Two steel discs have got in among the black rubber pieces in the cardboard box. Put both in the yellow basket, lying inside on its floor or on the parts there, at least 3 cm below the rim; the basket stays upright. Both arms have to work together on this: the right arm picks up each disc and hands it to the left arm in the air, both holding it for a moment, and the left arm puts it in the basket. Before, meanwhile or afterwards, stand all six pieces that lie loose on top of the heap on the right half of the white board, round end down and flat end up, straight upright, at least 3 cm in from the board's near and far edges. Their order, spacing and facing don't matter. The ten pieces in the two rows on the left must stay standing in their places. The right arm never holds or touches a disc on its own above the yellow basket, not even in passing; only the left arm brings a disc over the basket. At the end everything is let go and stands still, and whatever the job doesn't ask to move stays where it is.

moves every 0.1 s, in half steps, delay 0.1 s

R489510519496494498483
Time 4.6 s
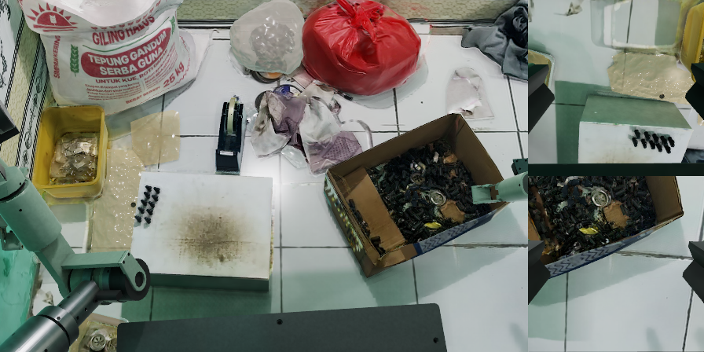C566 R614772360497596526600501508077e638753301 L391769345499600501491498600077e428742310

R479522537488490495483 L504496504
R464530562484482495487 L504496504
R455538579482476495500 L504496502
R452544587480476495505 L504496502
R450546587478476493500 L502496502
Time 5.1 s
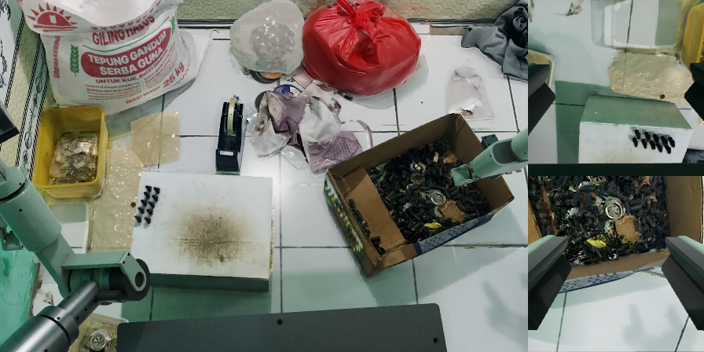C566 R606779374497599515597499525057e633748312 L391769345499600501491499600077e428742309

R452556583480478495500 L502496502
R455568577482480497500 L502496502
R466586558488488499500 L504498502
R473596542494494500500 L504498502
R484592525
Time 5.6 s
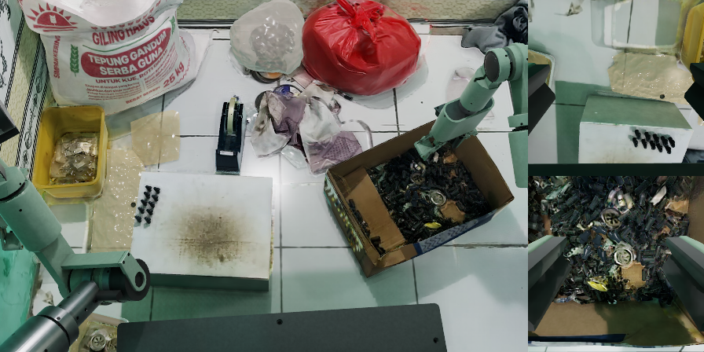C566 R594796395499600502591500541058e622740327 L391769345499600501491499600077e428742309

R489580515
R496560504
R498544496
R500524494
R502510494
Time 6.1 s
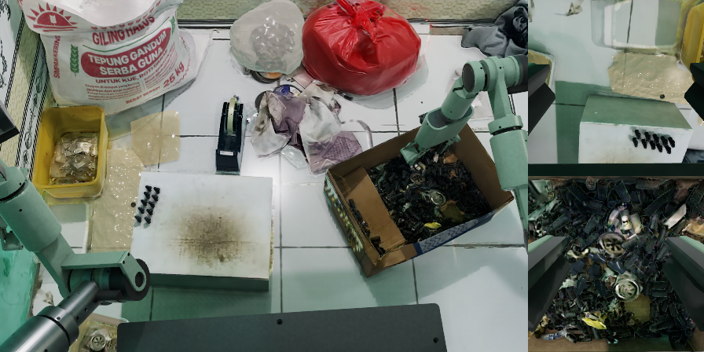C566 R592812399499600502591500541058e618741326 L391769345499600501491498600077e428742310

R504504494
R502504494
R502504494
R502504494
R502504494
R503504492
R502502494
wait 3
R502508494504512500485
R503512488510526501485
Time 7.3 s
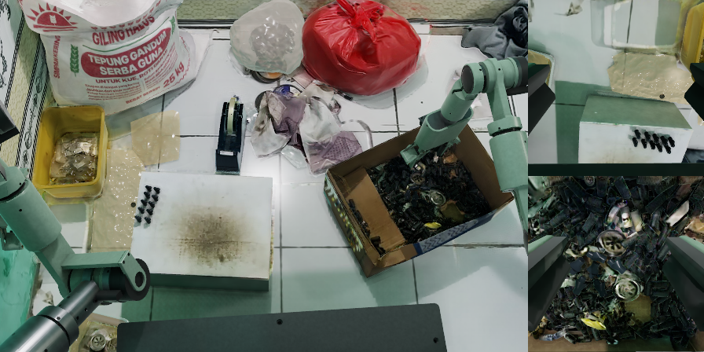C566 R592812399500600501591500541058e618741326 L391769345499600501491498600077e428742310

R503518480514540503488
R502522476518548505500
R504526472522554507500
R502526470523558510500
R502526472519550509500
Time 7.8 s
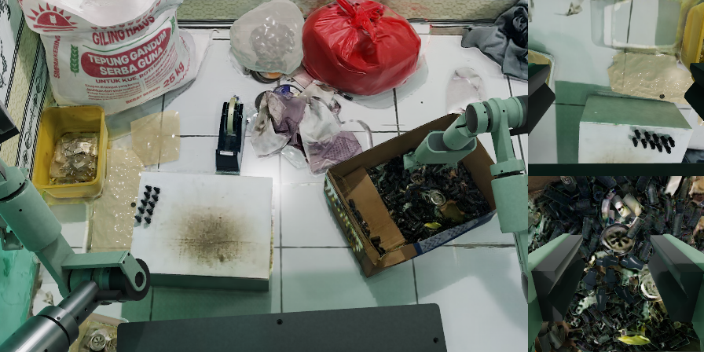C566 R593817394499598518600502497041e619753309 L391769345499600501491498600077e428742310

R502526476515540511500
R503532492510522507500
R500538502502508502500
R500528506
R500520504
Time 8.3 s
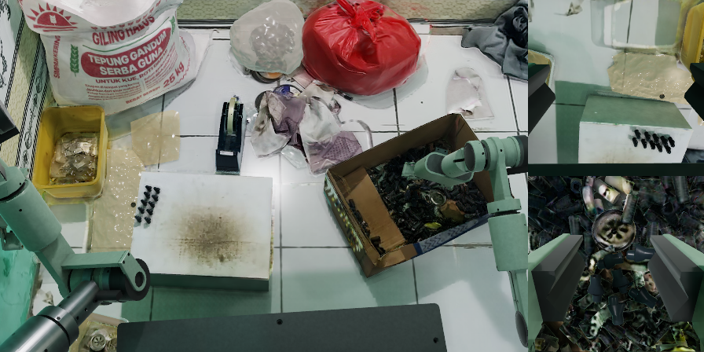C566 R593825391499596528596509474041e618759295 L391769345499600501491498600077e428742310

R500510502
hold
hold
hold
R499506510
R501512520
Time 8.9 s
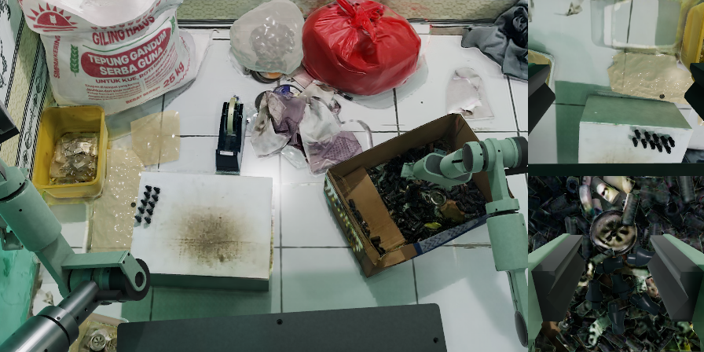C566 R593827392499596528596509473041e617759296 L391769345499600501491498600077e428742310

R501512518
R499512510
R500508504
hold
hold
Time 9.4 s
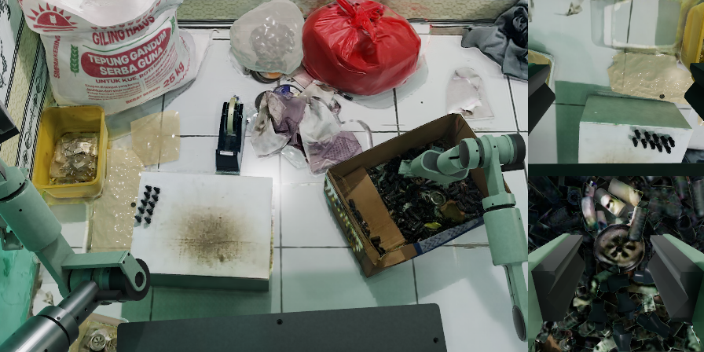C566 R593830395498596527596509473041e616758298 L391769345499600501491498600077e428742310

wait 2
R502504500
R504508502500498500500
R502510502
R502510502
R500506500
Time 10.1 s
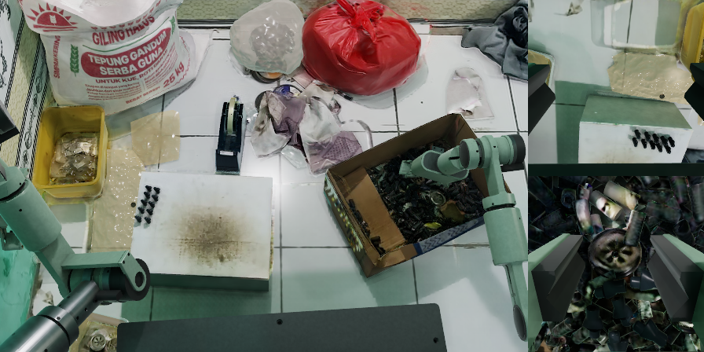C566 R593831395498596528596509474041e617758298 L391769345499600501491498600077e428742310

hold
hold
hold
R500496500490500499500
R500492500480498501500
R500492500474498502500
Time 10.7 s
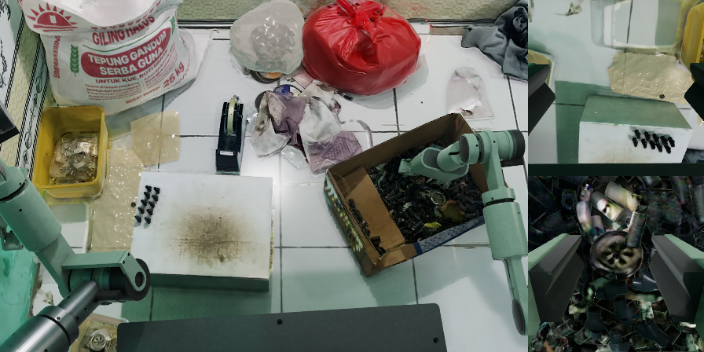C566 R593831395498597523596508474043e616757301 L391769345499600501491498600077e428742310

R500492500472500504500
R500496504482500503500
R500502504492500501500
hold
hold
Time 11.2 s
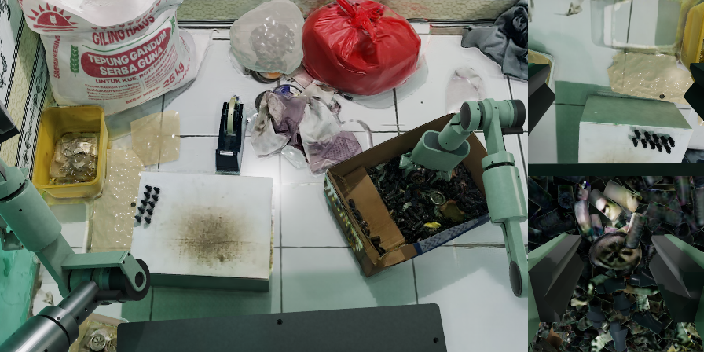C566 R593831395497600507596505473043e614750314 L391769345499600501491498600077e428742310

hold
hold
R498502500
R494504498
R496504498
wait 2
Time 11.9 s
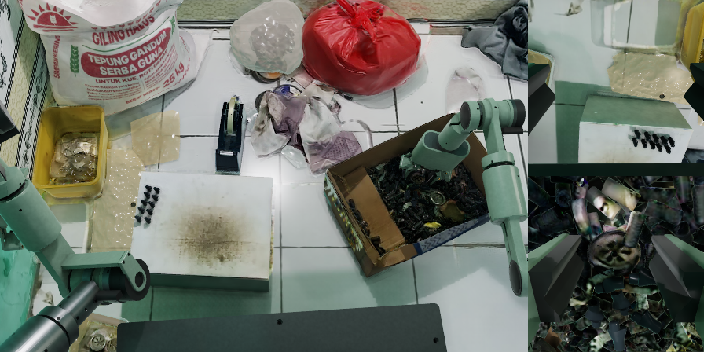C566 R594831395497600506596505473043e614750314 L391769345499600501491498600077e428742310

hold
R500492500
R500486500
R500492500502492500500
R500498496502484500500
R500502496502488502500
R500504498502494502500
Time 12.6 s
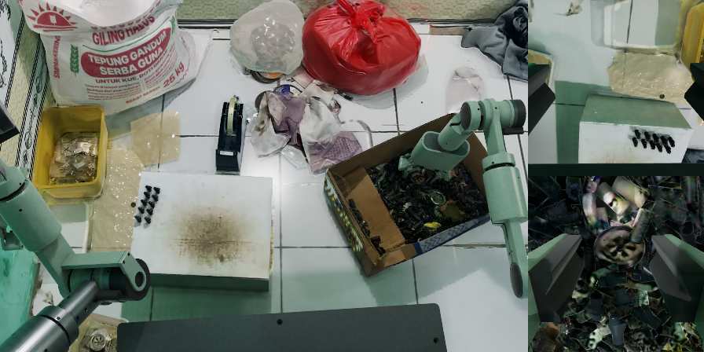C566 R593830395496600507598506480043e615750314 L391769345499600501491498600077e428742310

R500508498
R500508500
R500504500
hold
hold
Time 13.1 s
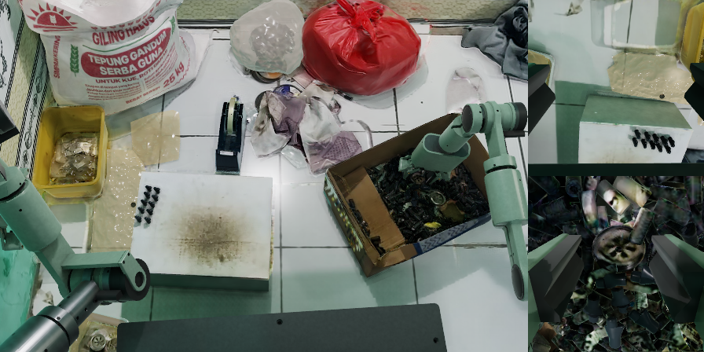C566 R593831395495600508598506482043e615750313 L391768345499600501491498600077e428742310

hold
R502502500
R504506500
R502504500
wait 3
R500502500
hold
R500502500500498500495
R500500502500498500495
R500500502500500500495
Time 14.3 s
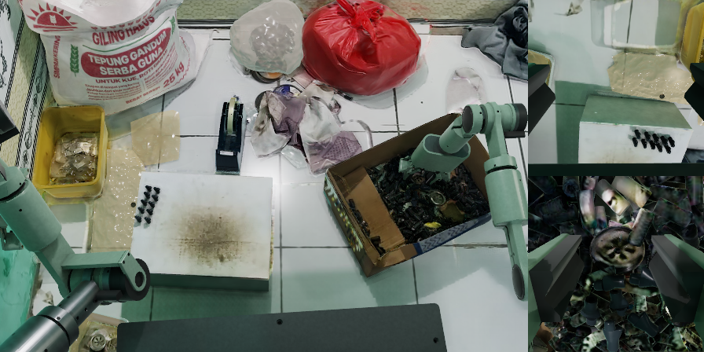C566 R593831395494600508598507483041e615750313 L391768345499600501491498600077e428742310

R500500500500502500494
R500500500500502500494
R500502500500500498494
R502502500500500498494
R502502500500500500494
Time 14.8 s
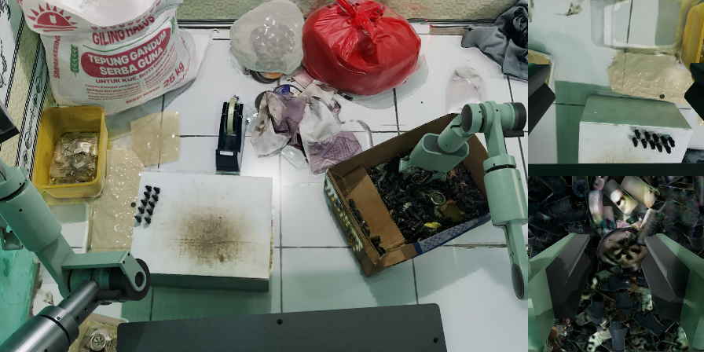C566 R592831395494600508598507483033e615750313 L391768345499600501491498600077e428742310

R502502500500502500494
R504502500500502500494
R504502500500500498494
R504502498500500498494
R504502498500500498494
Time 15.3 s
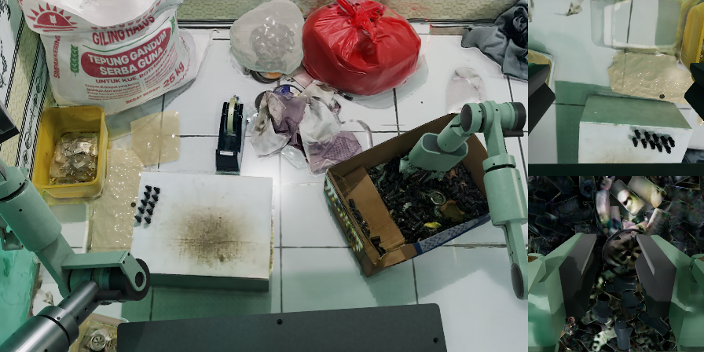C566 R591831395493599508598508483024e615750313 L391768345499600501491498600077e428742310

R506502500500500498494
R504502500500500500494
R504502498500502500494
R506504498500502498494
R506504498500500498494
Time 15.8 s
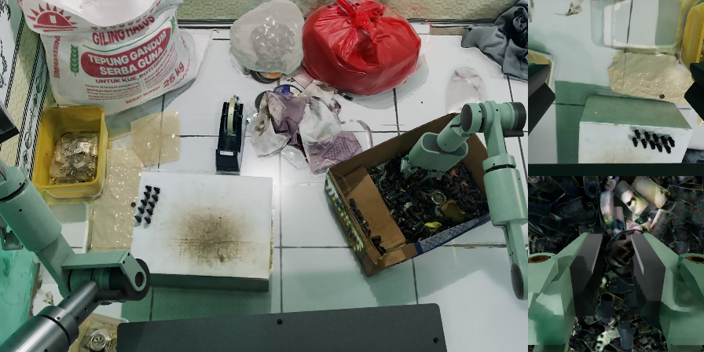C566 R591830395493599508598508483017e615750313 L391768345499600501491498600077e428742310

R506502498500500498494
R506502498500500498495
R506504496500500500495
R506504496498500500495
R504504496498500498495
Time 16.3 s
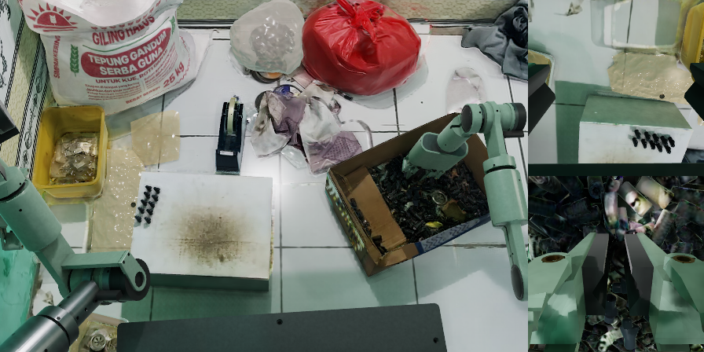C566 R590830396493599509598509482008e615750313 L391768345499600501491498600077e428742310

R504502498500500498495
R519508493
R506502496
R504502498
R504502498
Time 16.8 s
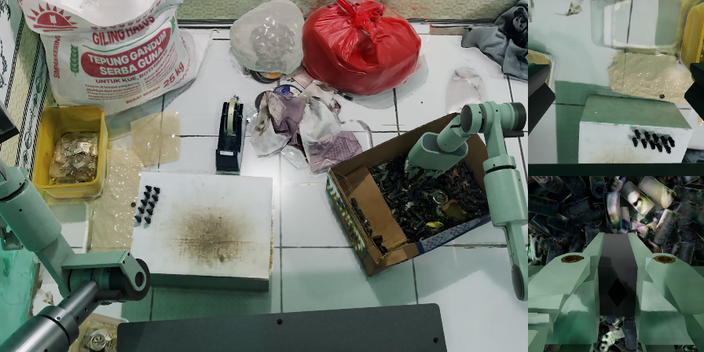C566 R591830396493599509598508482000e615750313 L391768345499600501491498600077e428742310

R506492496500500498507
R506482496
R502478498
R500478500
R502486500
R502496500
